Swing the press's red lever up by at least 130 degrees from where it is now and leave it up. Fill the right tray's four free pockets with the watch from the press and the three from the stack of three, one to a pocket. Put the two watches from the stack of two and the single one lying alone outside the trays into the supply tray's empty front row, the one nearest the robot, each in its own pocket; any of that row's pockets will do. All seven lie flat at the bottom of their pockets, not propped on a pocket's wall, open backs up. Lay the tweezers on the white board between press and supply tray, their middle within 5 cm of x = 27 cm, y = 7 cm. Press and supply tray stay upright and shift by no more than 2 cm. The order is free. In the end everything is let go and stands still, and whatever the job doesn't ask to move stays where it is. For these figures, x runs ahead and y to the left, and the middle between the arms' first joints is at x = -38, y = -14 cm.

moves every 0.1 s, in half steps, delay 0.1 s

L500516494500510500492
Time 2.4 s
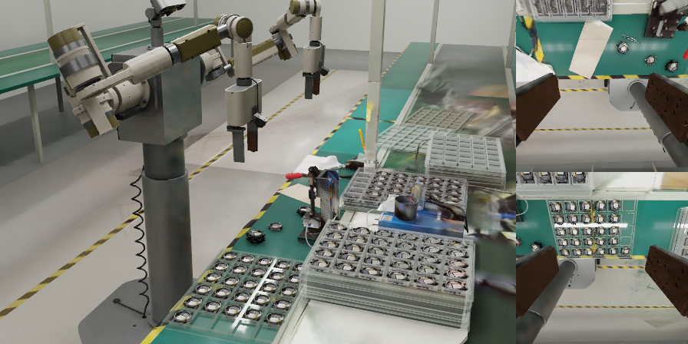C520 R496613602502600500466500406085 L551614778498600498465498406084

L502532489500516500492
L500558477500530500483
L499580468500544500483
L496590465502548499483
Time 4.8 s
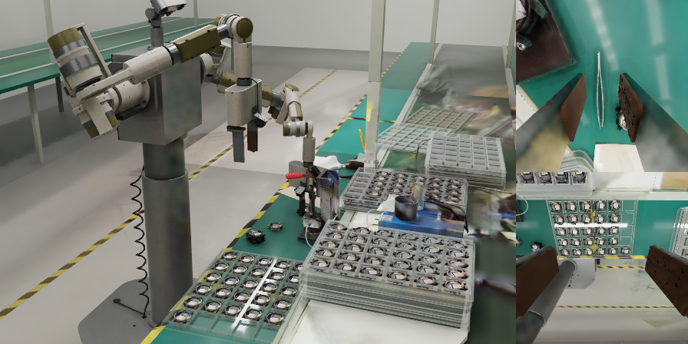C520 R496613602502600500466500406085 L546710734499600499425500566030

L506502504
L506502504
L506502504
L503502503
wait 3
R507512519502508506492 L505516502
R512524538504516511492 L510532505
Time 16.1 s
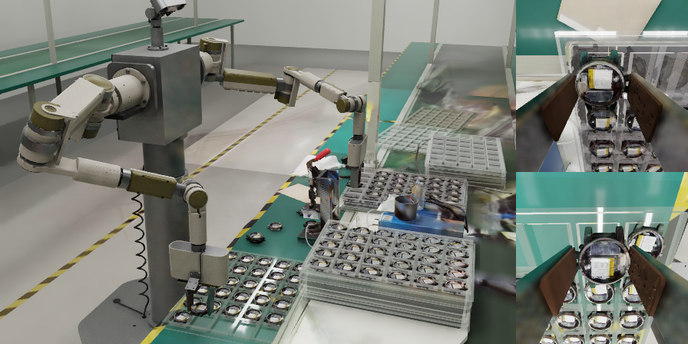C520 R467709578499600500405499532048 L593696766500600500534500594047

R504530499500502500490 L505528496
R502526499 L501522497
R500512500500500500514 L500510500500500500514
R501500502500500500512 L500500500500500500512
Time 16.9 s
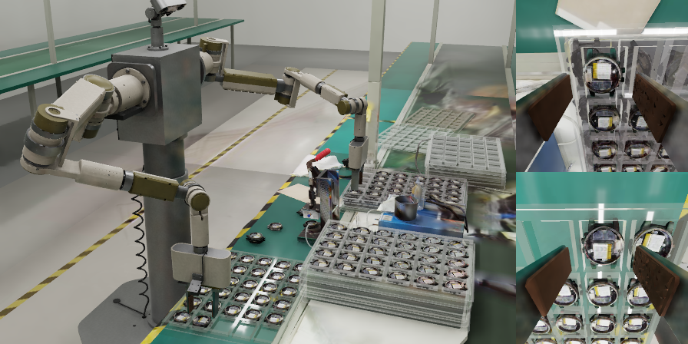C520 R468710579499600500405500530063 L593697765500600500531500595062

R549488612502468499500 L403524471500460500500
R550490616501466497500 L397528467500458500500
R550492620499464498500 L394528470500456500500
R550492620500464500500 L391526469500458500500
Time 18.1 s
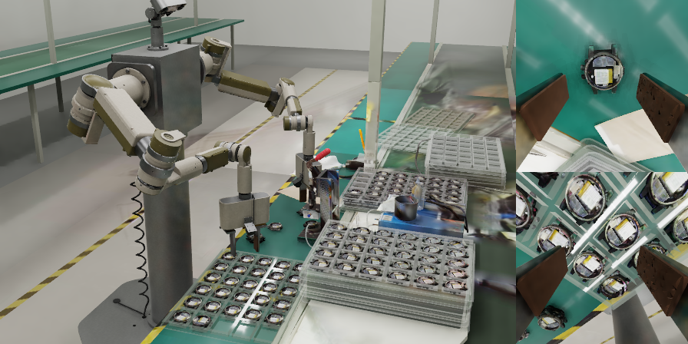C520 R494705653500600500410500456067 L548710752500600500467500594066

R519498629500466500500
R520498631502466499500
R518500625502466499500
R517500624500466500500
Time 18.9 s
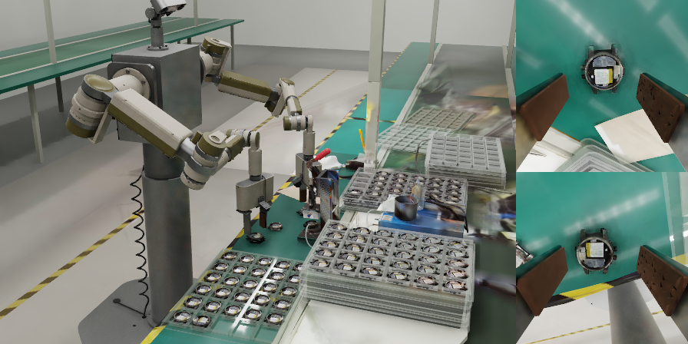C520 R500708694500600500434500425067 L548710752500600500467500594066

hold
hold
R500518506 L495518498501494502500
R500536513500498500500 L490536495501490502500
R497538510501498502492 L492538496500494500492
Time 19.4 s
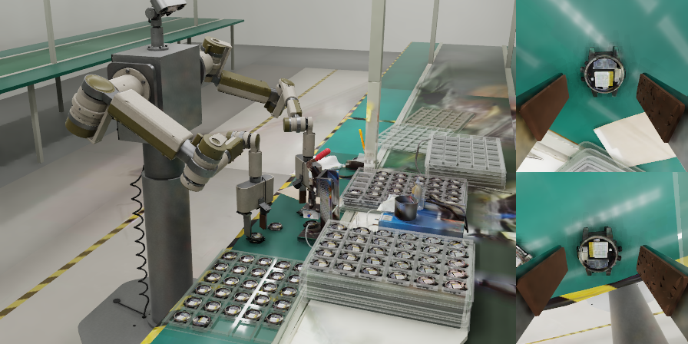C520 R501710695500600500435500424067 L547712752500600500464500593066

R497530503501500502492 L497530499500498500492
R498516501498500501483 L500516500500500500483
R499504503500500500483 L500506500500500500483
R501500502500500500483 L500500500500500500483
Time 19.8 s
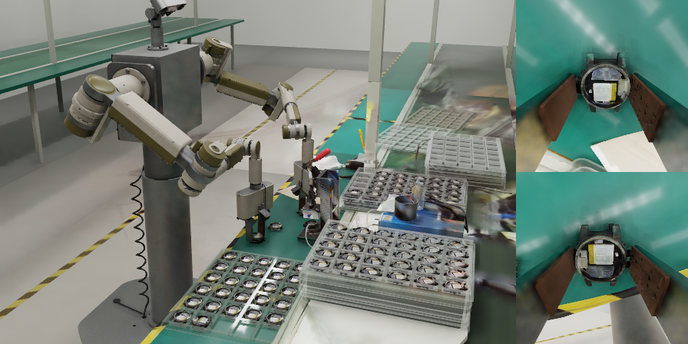C520 R501715696500600500435500424050 L546717751500600500462500592049

R500500500500500500485 L500500500500500500484
R499478498500500500486 L501480502500500500485
R498456494500502500492 L501460502500502500492
R496462446500514500492 L530446523500516500492
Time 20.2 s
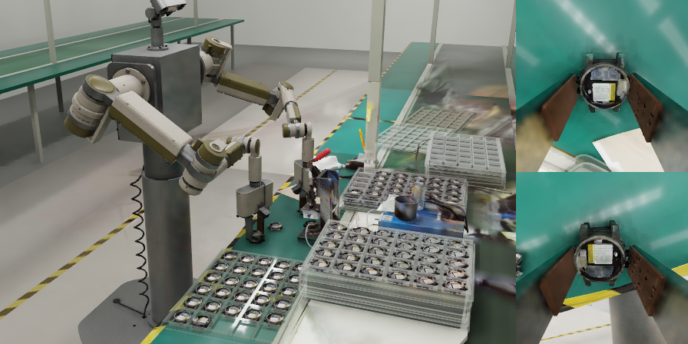C520 R500712697499600500435500424048 L547715751500600500462500593047

R489478400500528500492 L559438547500528500492
R486488378499532498490 L577440560499532498490
R483492370500534500490 L584444563499536498490
R482492368500536500490 L594452560500538500490
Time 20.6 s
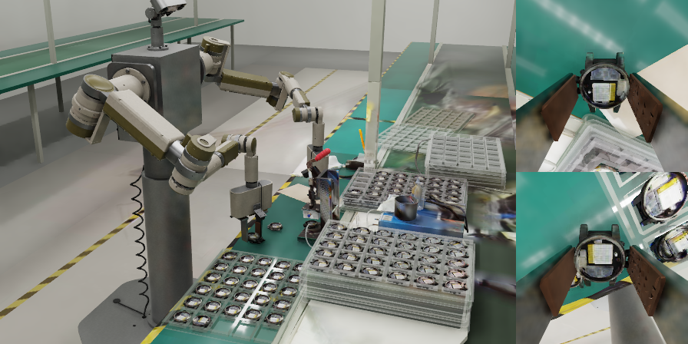C520 R497707676500600500422500438048 L559702760500600499485501599047

R484490366498536501490 L601456557500538500490
R482492368498534501490 L606464551500538500490
R483494370499534498490 L608472546500538500490
R481494371500536500490 L603480539499534498490
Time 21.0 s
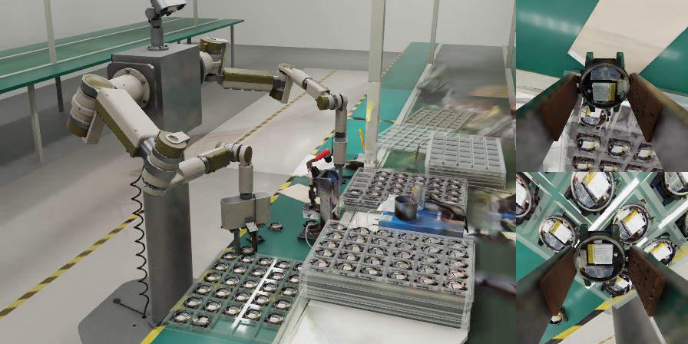C520 R493706649500600500408500460048 L581694773500600500516500599047

R480494369498536501490 L596484536499532498490
R480496367498536501490 L563506522500520500490
R480498369500536500490 L531526508500506500490
R481498371500536500490 L508520504
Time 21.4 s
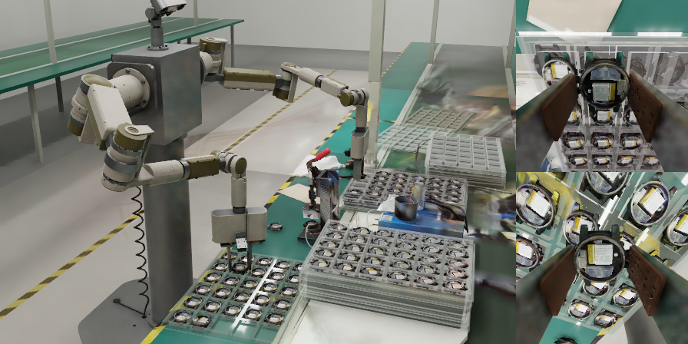C520 R489705622500600500401500485048 L597693779501600500534500594047

R480498367500536500490 L501506502
R480498367498536501490
R480498367498536501490
R481502377500534500490
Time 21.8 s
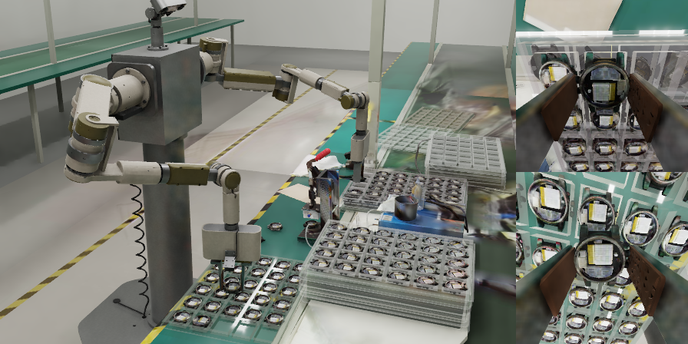C520 R485704595499600500401499512048 L597695779500600500535500594047

R481502382500532500490
R487516422500520500490
R493532462500508500490
R495522487
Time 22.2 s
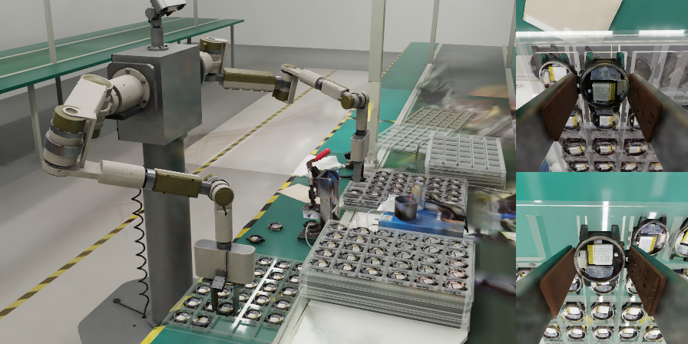C520 R482707574500600500405500531048 L597695779500600500535500594047

R497506499
hold
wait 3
R497514499 L504514501
R497530497 L511528502500498500490
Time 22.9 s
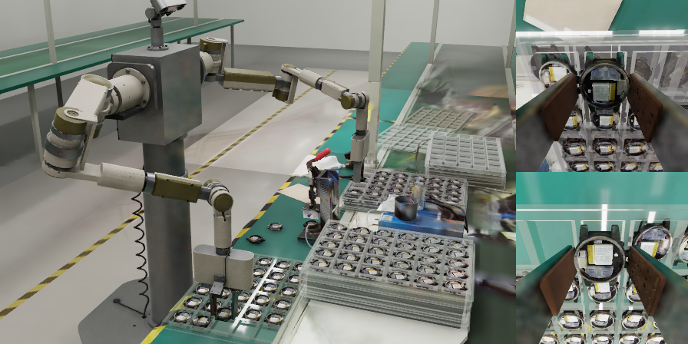C520 R482709574499600501405499531048 L598695779500600500535500594047

R495530498 L506528500
R498524501 L502524499
R498510501500498500514 L500510500500500500514
R498500501500498500512 L500500500500500500512
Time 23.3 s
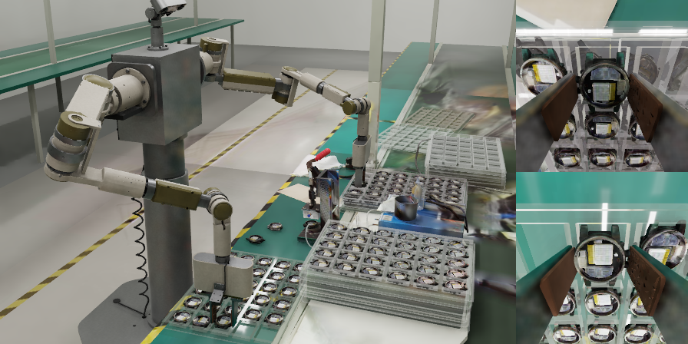C520 R481714573499600501405499531052 L599700779500600500534500594051

R501478504 L499476498499498503500
R503458509500498500500 L497456497499496504500
R511468555499484498508 L479466478499478515492
R517484600499472498508 L460484461498462529492
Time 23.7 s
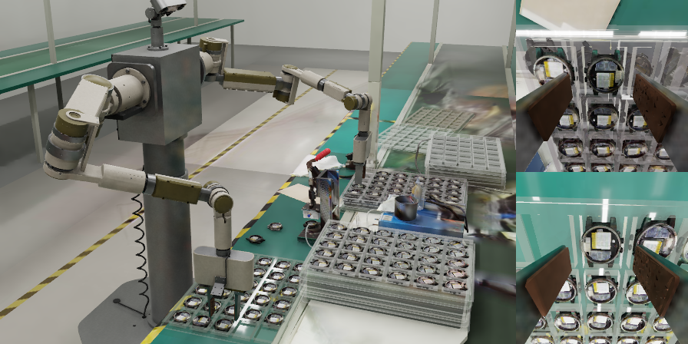C520 R482709576500600500404500527062 L598695779497600500530501596057

R519492623500466500500 L455492452493460534493
R521494624500464500500 L455492452491458535495
R522494626502464499500 L456494454489456534500
R520494627502466499500 L456496454486456533500
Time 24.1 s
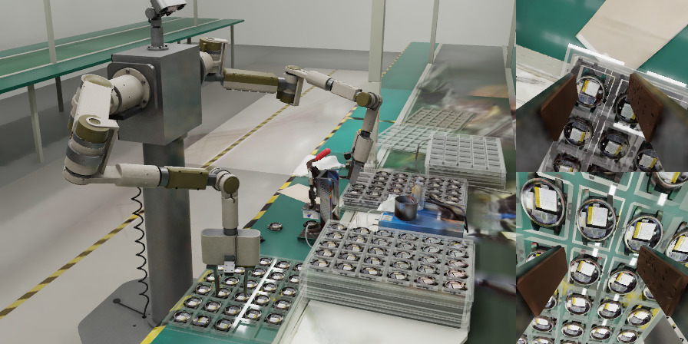C520 R486707601500600500400500503067 L588693770473596489497510599048

R519496629500464500500 L457500456487454534500
R521496630500464500500 L458504455485454535500
R521496629502466499500 L464512458482458534500
R521498630500464500500 L467520461483460536500
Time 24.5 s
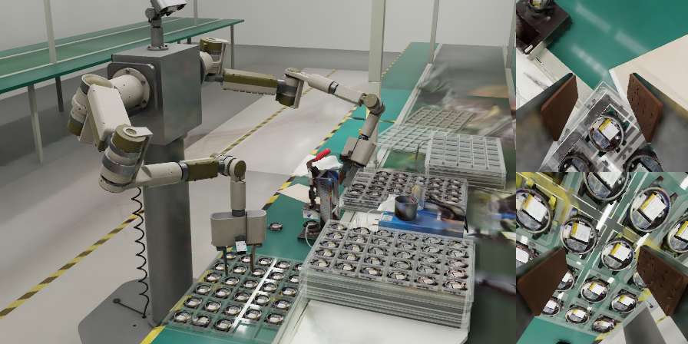C520 R490706627500600500403500478067 L579693759456584467461515591048

R521498629500464500500 L472532463484464538500
R520498631502464499500 L475540460480468539500
R518500627503466501500 L467532444477468536500
R520502631501464502500 L457522426473466537500
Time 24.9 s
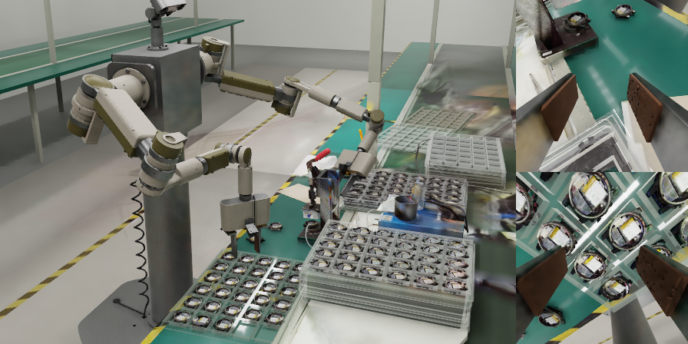C520 R494706654500600500412500453067 L573700750448563443434512574048

R520500631500464500500 L442502417472466534500
R518500632502464499500 L433488403472464527500
R517502630502466499500 L430488406474470522500
R517502624500468500500 L440502417479474518500
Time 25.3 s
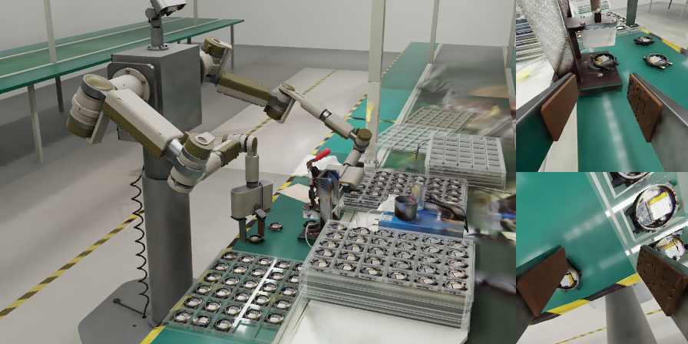C520 R499707680500600500427500431067 L561699730454536419415509552048

R510514588500478500500 L457518439489488510500
R506526551502488499500 L474532463
R501518521 L491520482
R498504507 L495504493
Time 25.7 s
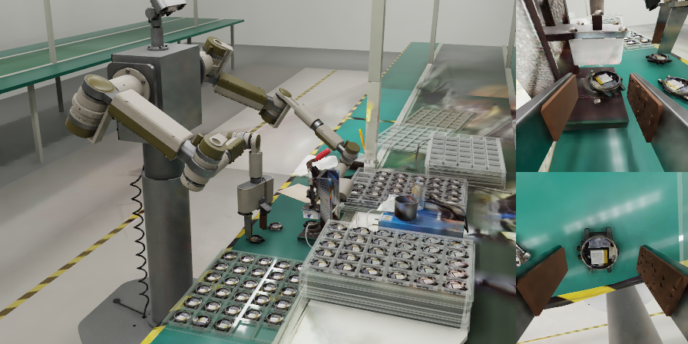C520 R501710695500600500438500422067 L553703719459527413410506544048

hold
hold
hold
hold
R501518502500496500500 L496502499502490499514
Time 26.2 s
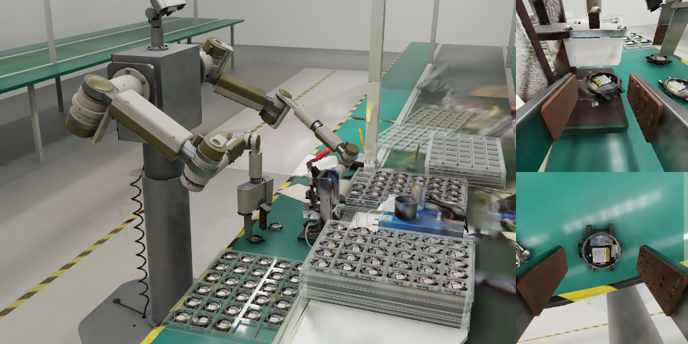C520 R501710696500600500438500422067 L552703718459527413411506544048

R502536506500492500500 L493502498506482498514
R498536505499494503492 L489502500509472497500
R497530503500498500492 L487504498511462496500
R499516503500500500483 L478504504512460498500
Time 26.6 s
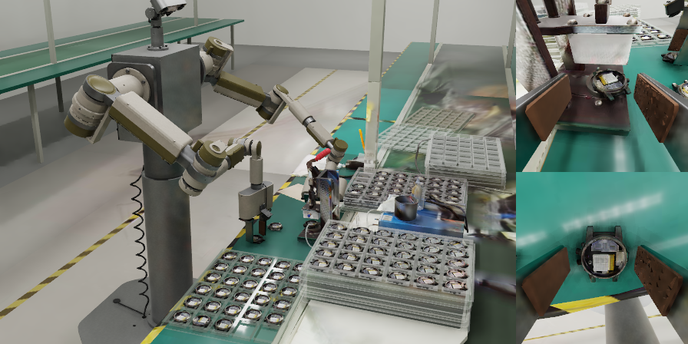C520 R501716697500600500441500419062 L552704717476533409404507527061

R498506501501500502483 L476504504513458500500
R500500500500500500483 L480502503509470501500
R500500500500500500485 L484500502507480502500
R499478496500502500486 L494500500504490501500
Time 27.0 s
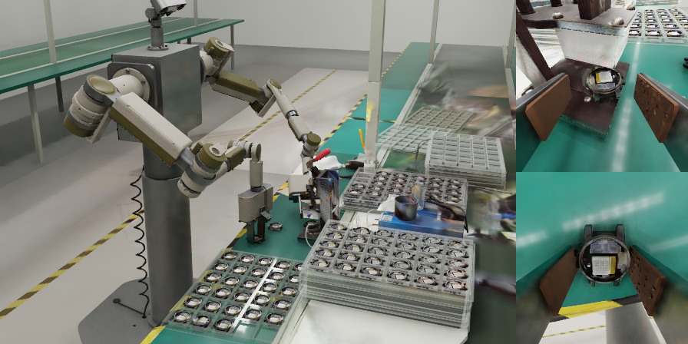C520 R501718697499600500441500419048 L549705717501540409400506501061

R499454492500502500492
R500460447499514498492
R499476396499530498492
R498486369500536500490
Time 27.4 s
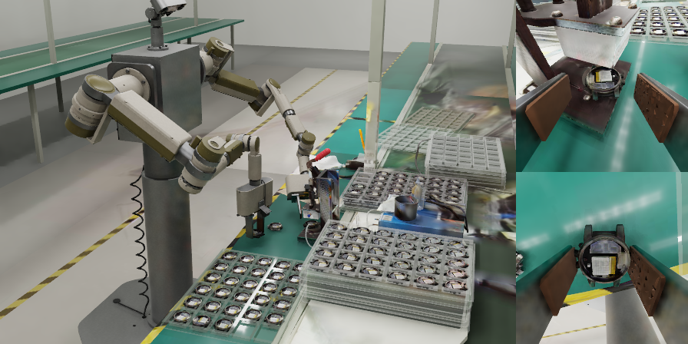C520 R500710690500600500435500424048 L548704717503541409400506499061

R496488363500536500490
R496492359498538501490
R496490363498538501490
R496490363500536500490
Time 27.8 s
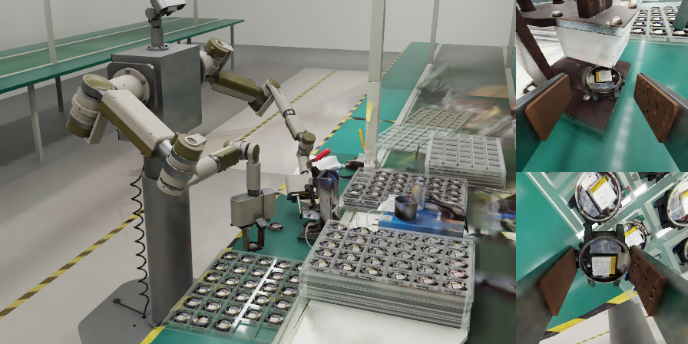C520 R499708662500600500417500444048 L548704717503541409400506499061

R496490363500536500490
R495490362498538501490
R494492364498538501490
R494494364499538498490
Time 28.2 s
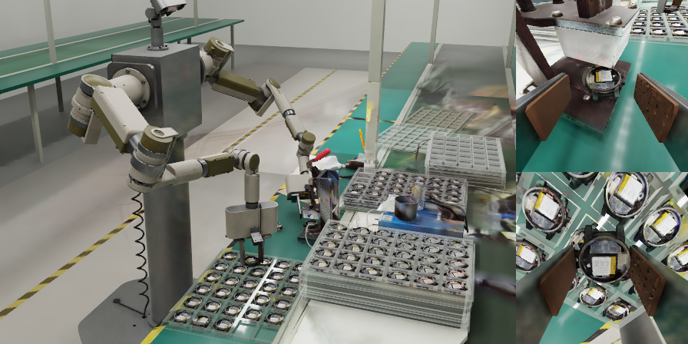C520 R498706634499600500405499469048 L548704717503541409400506499061

R492494367499538498490
R493494362498538501490
R494496364500538500490
R492496367500538500490
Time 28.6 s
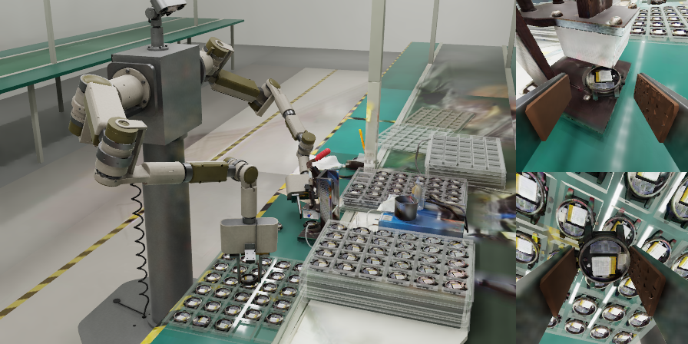C520 R497705606500600500400500496048 L548704717503541409400506499061

R492496365500538500490
R494498372500536500490
R493500375498534501490
R496516418500522500490
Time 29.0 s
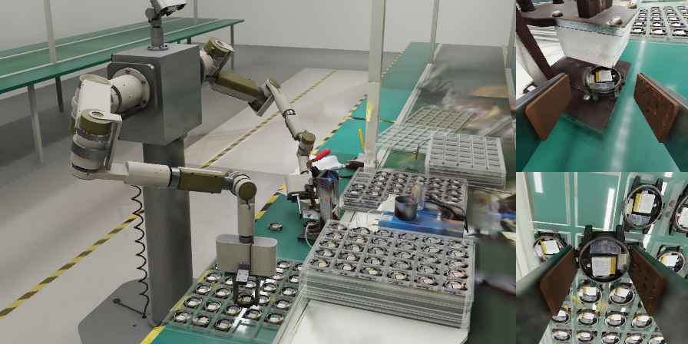C520 R496705579500600500403500524048 L548704717503541409400506499061

R498532458500510500490
R497522486
R498506501
hold
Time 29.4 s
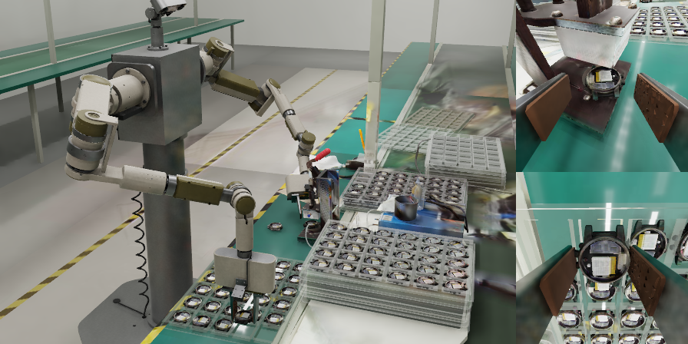C520 R495709570499600500405499532048 L548704717503541409400506499061

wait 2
R501514496 L496502495
R499528492 L494506489
R498528494 L496510476
R499524498 L499512462
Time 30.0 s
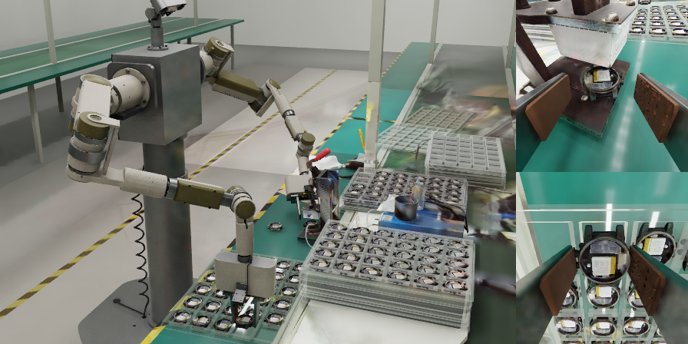C520 R495712569500600500405500531048 L548705716503542409400506499061

R498512501500500500514 L500510466498500501492
R498502501500500500512 L499508473498500501492
R499488498 L498504484500500500483
R500476500 L499500496500500500483
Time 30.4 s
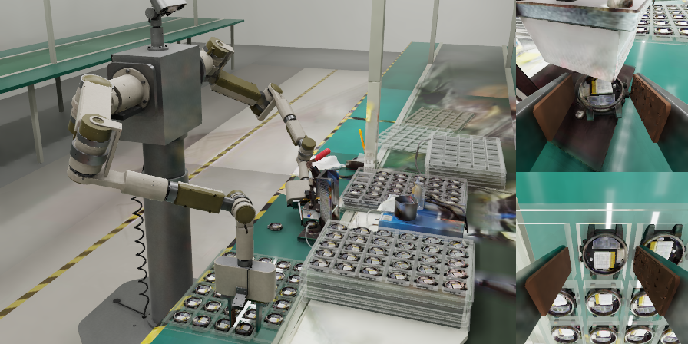C520 R495714569500600500405500531060 L548707710503541409400506499051

R503472501 L500500500500500500484
R502474499 L500500500500500500492
R500486500 L499498504500500500492
R502496499 L500496513500500500492
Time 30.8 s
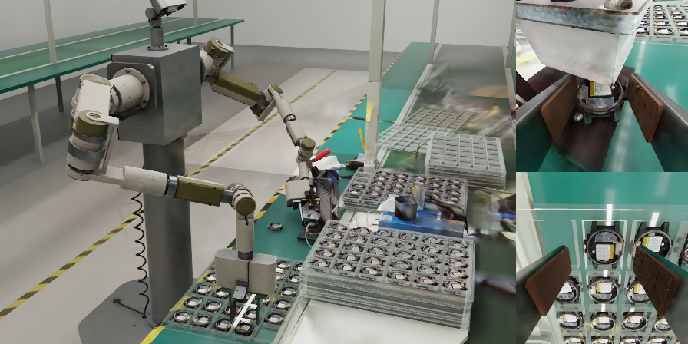C520 R495709569500600500405500530060 L548707709503541409400506499048

L499494515
L501494515
L499496509
hold
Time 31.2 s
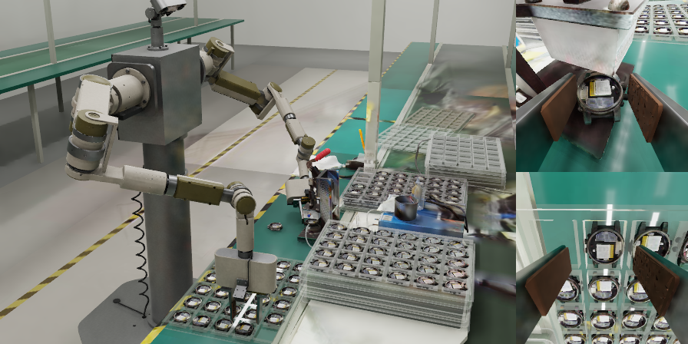C520 R496709569500600500405500530060 L548707712504541409400506499048

hold
hold
L500494519
L499486539
L487482553500502500490
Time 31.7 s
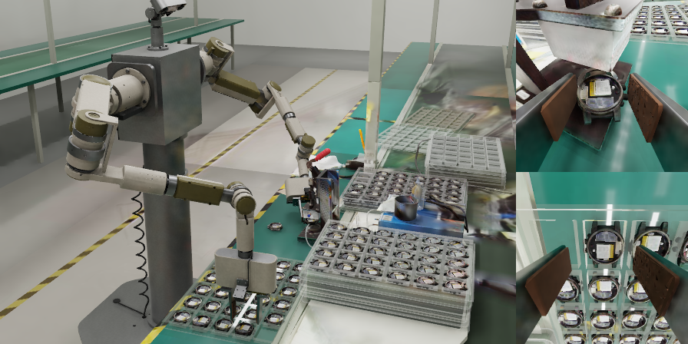C520 R496709569500600500405500530060 L547706715504541409400506499048

L472478559500506500490
L436490517503512501490
L399500475503520503490
L390504448501524504490
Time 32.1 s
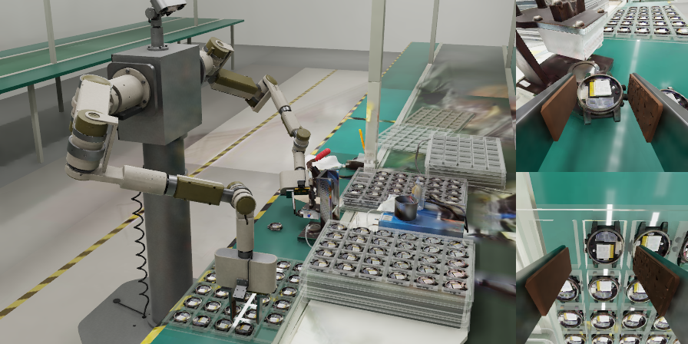C520 R496709569500600500405500530060 L538703721497542409400505505048

L393510439501524504490
L410520420501526504490
L428528405501526504490
L453538421501518502490
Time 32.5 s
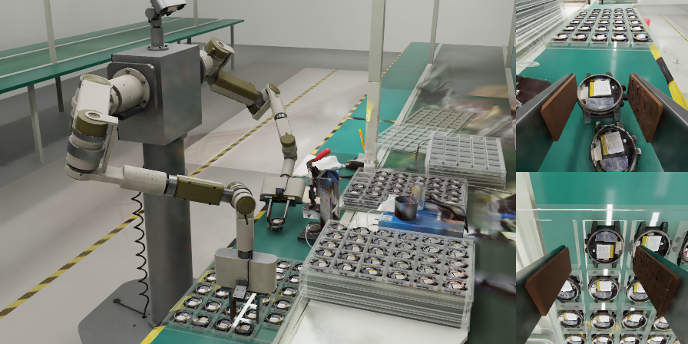C520 R496709569500600500405500530060 L517706707479543412403502524048

L473542444501512502490
L485532469501506502490
L497526492
L498514501
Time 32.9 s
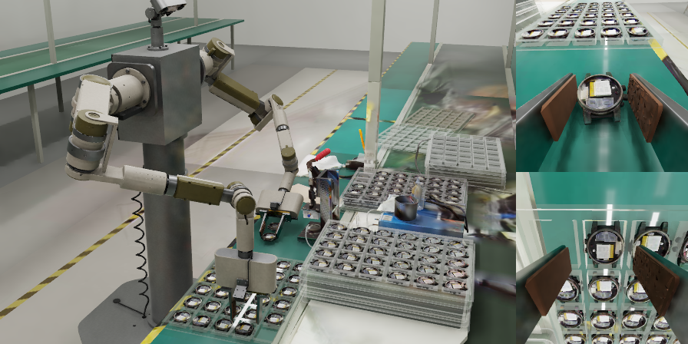C520 R496709569500600500405500530060 L511713697472543414405501532048

hold
hold
hold
L500498500500500500518
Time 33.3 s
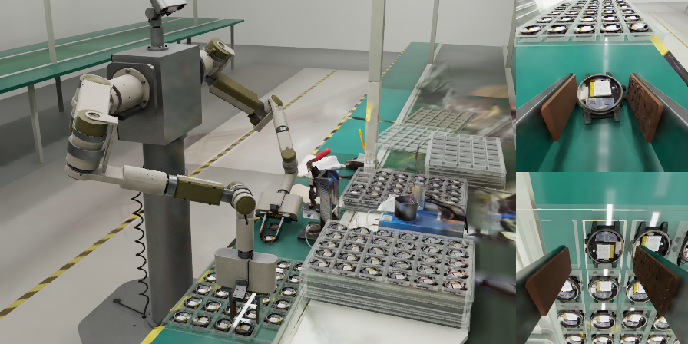C520 R496709569500600500405500530060 L512715697472543414405501531048

L500496500500500500518
L503480509500500500507
L507462519
L510468522509498497500
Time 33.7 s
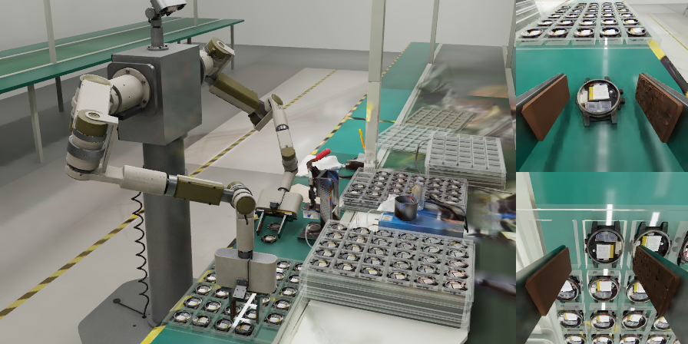C520 R496709569500600500405500530060 L512712698472543414405500531065

L507480521517496494500
L504488518521494493500
L504496518522494490500
L504496518526494489500
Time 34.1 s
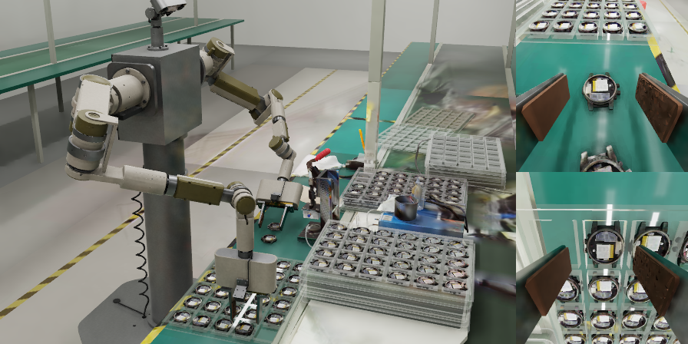C520 R496709569500600500405500530060 L513708702477555420404499527065

L503494520531492491500
L507492525538492488500
L505490526543488489500
L503492526545488490500
